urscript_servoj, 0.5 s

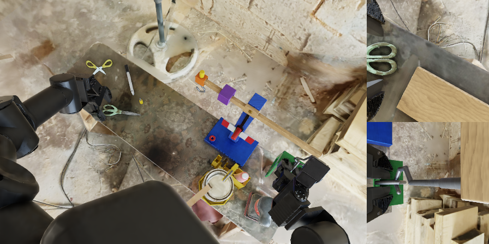R joints -21 -45 50 -109 -77 21 -55, 482 -190 188, 70 -3 -71, -4 -100 0, 12. L joints 167 131 155 -48 161 -2 53, 304 550 10, 4 -9 -100, 90 45 -1, 69. Camera 148 18 995, 29 21 -93, 58 -81 0
servoj([-0.3623, -0.7933, 0.8718, -1.8964, -1.3485, 0.3673, -0.9592]) # right
rq_move(217) # right
servoj([2.9187, 2.2916, 2.7099, -0.8340, 2.8086, -0.0277, 0.9257]) # left
rq_move(40) # left

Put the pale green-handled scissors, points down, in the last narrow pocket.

servoj([-0.3671, -0.8016, 0.8660, -1.9090, -1.3621, 0.3756, -0.9662]) # right
rq_move(237) # right
servoj([2.9286, 2.2889, 2.7136, -0.8414, 2.8118, -0.0271, 0.9157]) # left
rq_move(78) # left
